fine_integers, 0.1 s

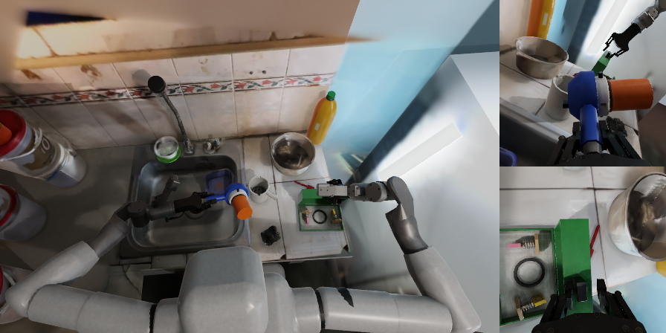R 373 -348 313, 37 36 -86, 92 -8 37, 31. L 371 82 340, 22 -96 -19, -86 -28 42, 24. Camera 42 -45 1238, 45 -2 -89, -8 -100 -2
37317,-34847,31314,21374,21281,8420,3058,37051,8212,34008,16781,-8127,9616,2400

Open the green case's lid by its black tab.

38434,-34927,30546,21450,21266,7639,3949,36518,8759,33480,17122,-7050,8980,0
